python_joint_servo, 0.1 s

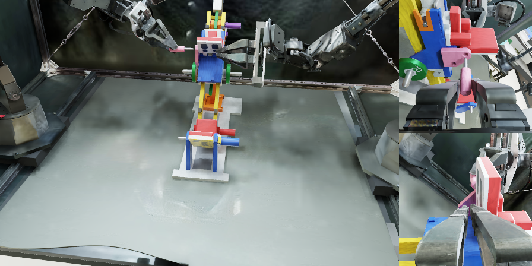R joints -28 0 50 -35 -55 -25, 120 -26 230, -1 100 0, 70 1 71, 0. L joints 49 -6 35 -79 61 64, 141 90 232, -35 -86 -36, -71 -1 71, 13. Camera -745 -87 587, 82 11 -56, 13 -99 0
right.servo_j([-0.483, -0.009, 0.873, -0.613, -0.961, -0.434])
right.gripper.move(0.000)
left.servo_j([0.847, -0.106, 0.615, -1.371, 1.069, 1.123])
left.gripper.move(0.013)

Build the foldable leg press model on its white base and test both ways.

left.servo_j([0.871, -0.127, 0.630, -1.363, 1.083, 1.126])
left.gripper.move(0.005)
